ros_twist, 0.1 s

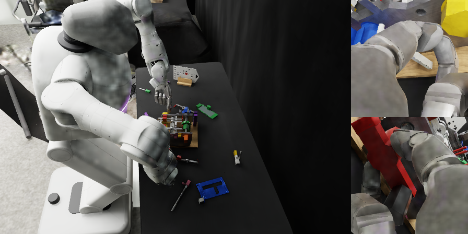R 282 -107 77, -32 93 -18, -28 8 96, 22, tips -44 -80 196, -43 -111 197, -24 -78 97, -5 -82 91, 16 -87 80. L 339 126 95, 0 -97 -23, -16 23 -96, 0, tips -38 91 188, -39 95 188, -25 77 99, -5 79 94, 14 83 85. Camera 259 -829 1058, 8 68 -73, 99 -12 0

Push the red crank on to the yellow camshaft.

right_twist: {linear: {x: 0.000, y: 0.000, z: 0.000}, angular: {x: 0.00, y: 0.00, z: 0.00}}
right_gripper: {position: 0.000}
right_thumb: {thumb_x: 0.000, thumb_y: 0.000, thumb_z: 0.000}
right_index: {index_x: 0.000, index_y: 0.000, index_z: 0.000}
right_middle: {middle_x: 0.000, middle_y: 0.000, middle_z: 0.000}
right_ring: {ring_x: 0.000, ring_y: 0.000, ring_z: 0.000}
right_little: {little_x: 0.000, little_y: 0.000, little_z: 0.000}
left_twist: {linear: {x: -0.012, y: -0.001, z: -0.016}, angular: {x: 0.00, y: 0.00, z: 0.00}}
left_gripper: {position: 0.000}
left_thumb: {thumb_x: 0.000, thumb_y: 0.000, thumb_z: 0.000}
left_index: {index_x: 0.000, index_y: 0.000, index_z: 0.000}
left_middle: {middle_x: 0.000, middle_y: 0.000, middle_z: 0.000}
left_ring: {ring_x: 0.000, ring_y: 0.000, ring_z: 0.000}
left_little: {little_x: 0.000, little_y: 0.000, little_z: 0.000}
